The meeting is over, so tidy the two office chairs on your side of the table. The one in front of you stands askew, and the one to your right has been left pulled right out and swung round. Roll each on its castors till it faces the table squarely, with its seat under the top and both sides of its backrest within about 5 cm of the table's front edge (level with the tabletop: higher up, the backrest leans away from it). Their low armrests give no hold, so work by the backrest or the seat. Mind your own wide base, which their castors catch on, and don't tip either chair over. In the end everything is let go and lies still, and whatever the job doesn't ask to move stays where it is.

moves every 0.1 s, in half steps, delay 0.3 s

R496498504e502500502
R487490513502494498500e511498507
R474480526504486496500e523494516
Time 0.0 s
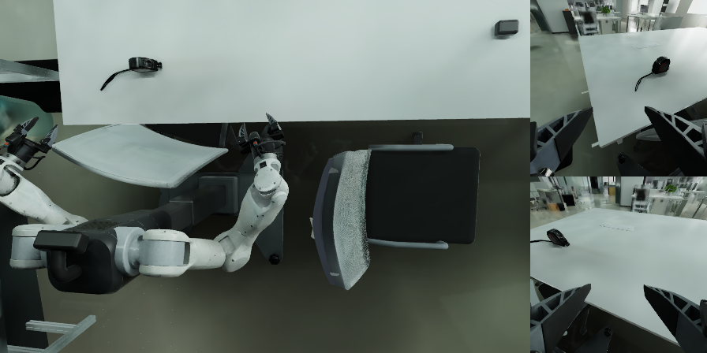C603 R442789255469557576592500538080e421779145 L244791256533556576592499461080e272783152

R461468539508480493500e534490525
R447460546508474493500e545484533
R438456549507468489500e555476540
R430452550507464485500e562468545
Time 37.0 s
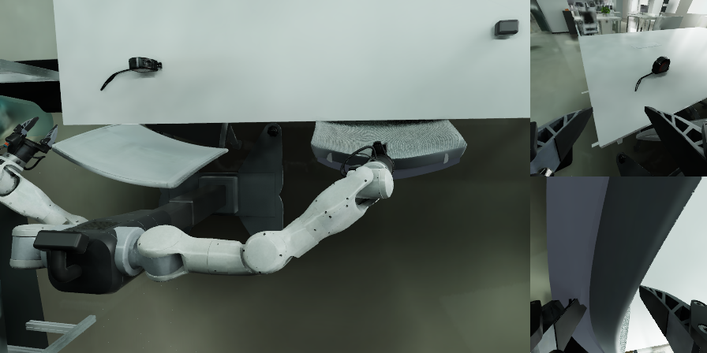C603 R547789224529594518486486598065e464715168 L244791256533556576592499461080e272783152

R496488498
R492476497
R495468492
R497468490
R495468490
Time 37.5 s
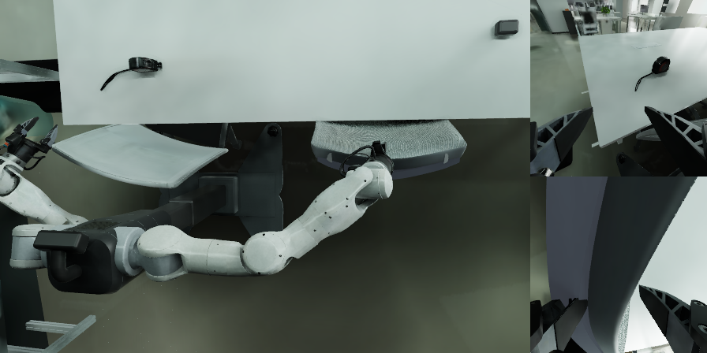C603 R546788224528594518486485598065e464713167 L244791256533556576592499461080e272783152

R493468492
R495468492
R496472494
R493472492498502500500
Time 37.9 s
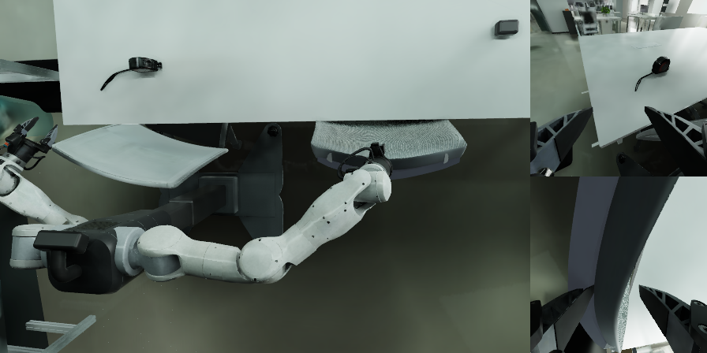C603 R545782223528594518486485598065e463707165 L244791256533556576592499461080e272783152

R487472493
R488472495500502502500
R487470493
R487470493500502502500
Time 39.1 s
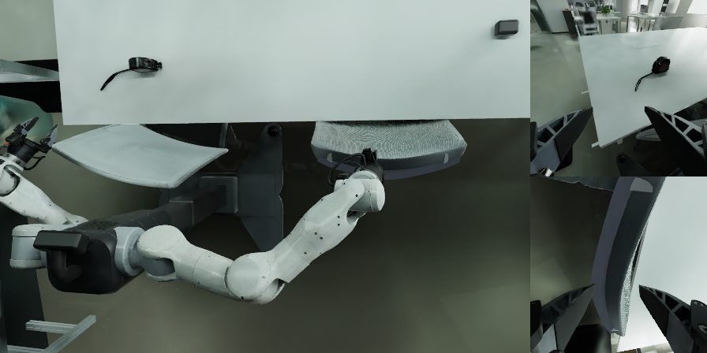C603 R536769219524596516490486599065e460694158 L244791256533556576592499461080e272783152

R485488493
R485492493500504504492
R475496492499506508492
R473496490499506508495
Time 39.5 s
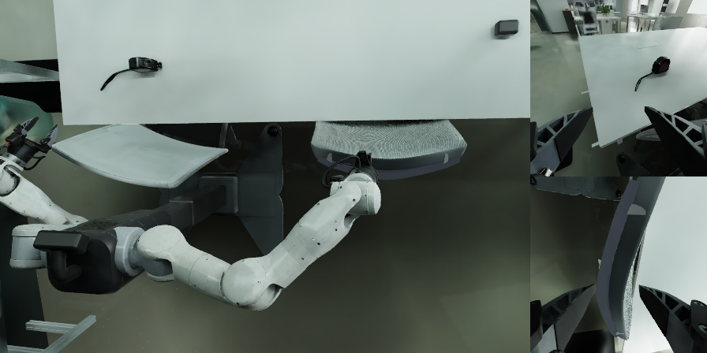C603 R531767217520597515494486599065e459690156 L244791256533556576592499461080e272783152

R473496490499506508500
R473494490499506508500
R473494490501506508500
R473496490501506508500
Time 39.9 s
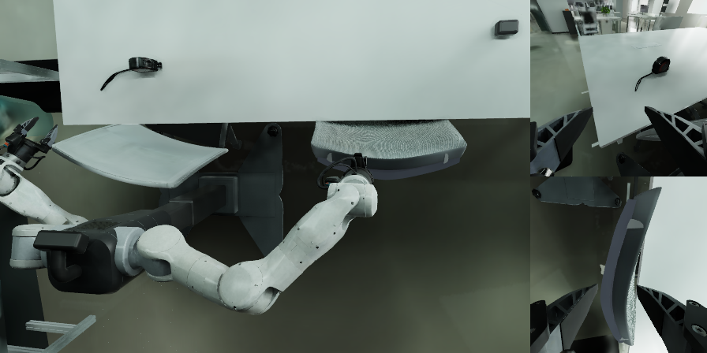C603 R525766215514598513499487599058e457688155 L244791256533556576592499461080e272783152

R485496493
R484496495500502504495
R477498492498504506495
R473496490499506508500
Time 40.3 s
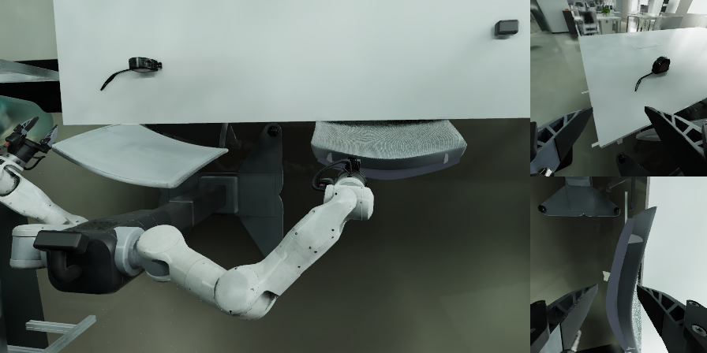C603 R521766213510599512503487599058e456686153 L244791256533556576592499461080e272783152

R473496490499506508500
R473496490499506508500
R473496490499506508500
R473496490501506508500
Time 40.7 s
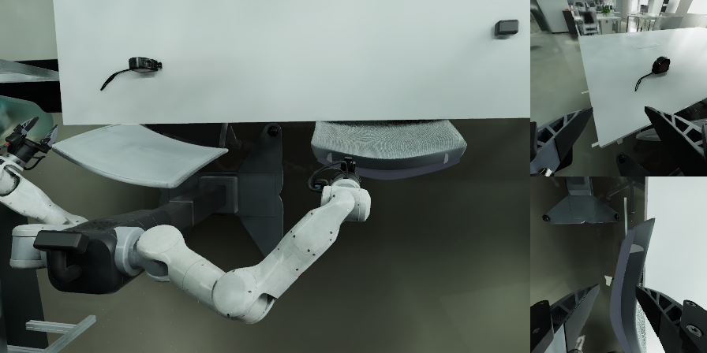C603 R516766212505599511507488599054e455684152 L244791256533556576592499461080e272783152

R481498493500502506500
R483496493500502506495
R475498492499504508495
R473496490499506508500
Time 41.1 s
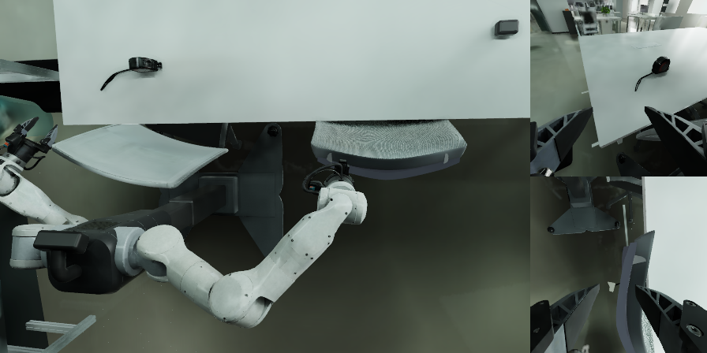C603 R511765210500599511512489599054e454682150 L244791256533556576592499461080e272783152

R473496490499506508500
R473496490501506508500
R473498490501506508500
R473496490499506508500
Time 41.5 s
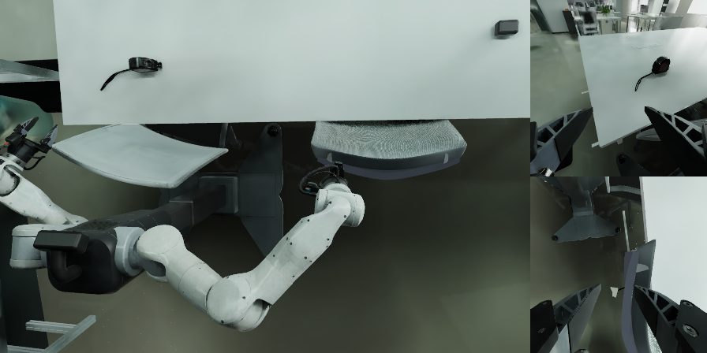C603 R506765208495599510516491598049e453681149 L244791256533556576592499461080e272783152

R481496493498504506500
R481498493500504506495
R475500492501504508495
R473498492499504508500
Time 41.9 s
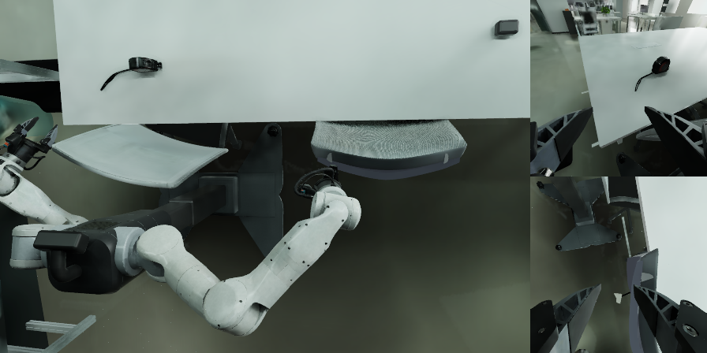C603 R500765206489599510520493598049e451679148 L244791256533556576592499461080e272783152

R473496492499506508500
R473498490501506508500
R473498490501506508500
R471498490501506508500e488482499
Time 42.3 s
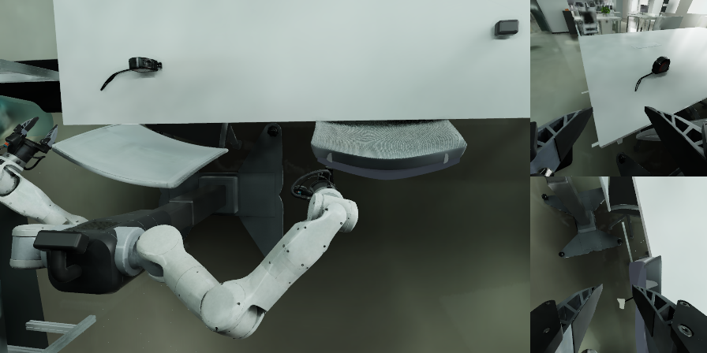C603 R495765205484598510524494597045e450678146 L244791256533556576592499461080e272783152

R481498493500504506500e490482505
R485500489498502504494
R477504492498504506494
R471506492501506508500
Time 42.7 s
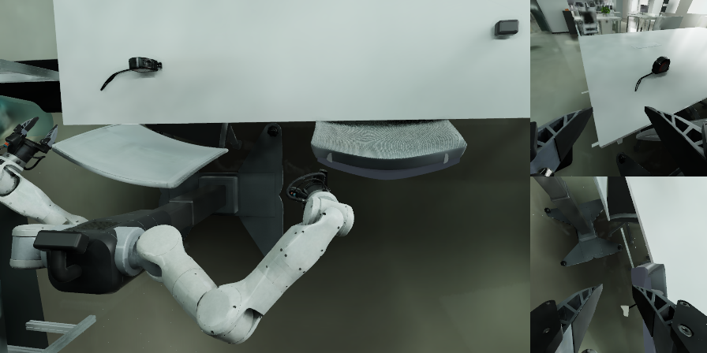C603 R490765204479597511528495596045e449676145 L244791256533556576592499461080e272783152

R471504492503504508500
R473502494503504508500
R473502494503506508500
R471504492501506508500
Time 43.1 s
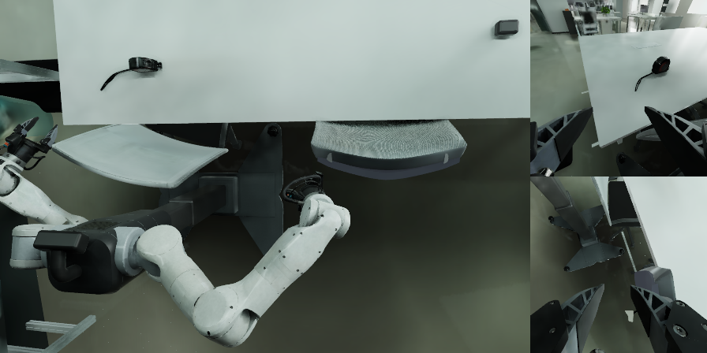C603 R485766202474596511532497595039e447674144 L244791256533556576592499461080e272783152

R482502495
R484504497502502506493
R478508498504504506493
R474510496505504508495e492492497
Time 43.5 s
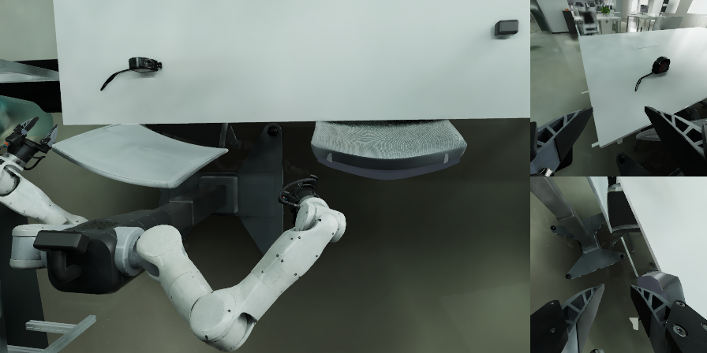C603 R479767200469594513535499594039e446673142 L244791256533556576592499461080e272783152

R474508496505504508500e492492497
R475510492502504506500
R471510494503504508500
R472510496503504508500
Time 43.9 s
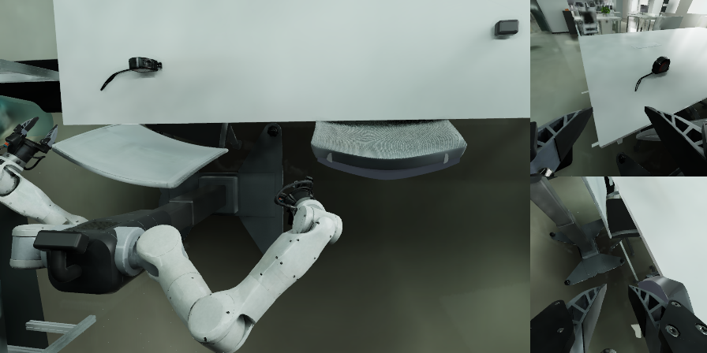C603 R475768200465592516538498593032e445673141 L244791256533556576592499461080e272783152

R480508498502504506500
R480508498504504506493
R478510498504504506493
R474512496505502508500
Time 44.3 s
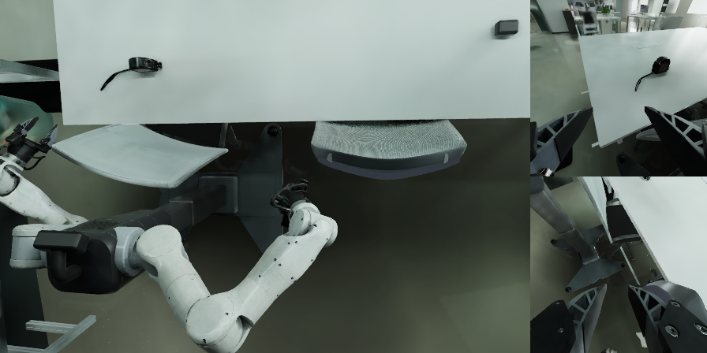C603 R469771198461590518541499591032e444672140 L244791256533556576592499461080e272783152

R474512496505504508500
R474512496506504506500
R474510498506504506500
R474510496505504508500
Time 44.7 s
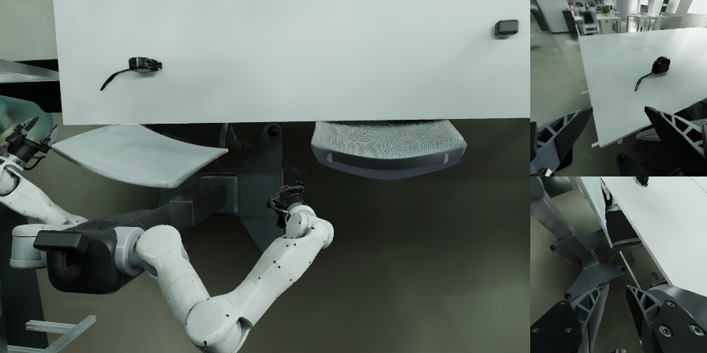C603 R465773197458588522543499590025e443672138 L244791256533556576592499461080e272783152

R478510498504502506500
R478510500504502506493
R476512498504502506493
R474512496505504508495
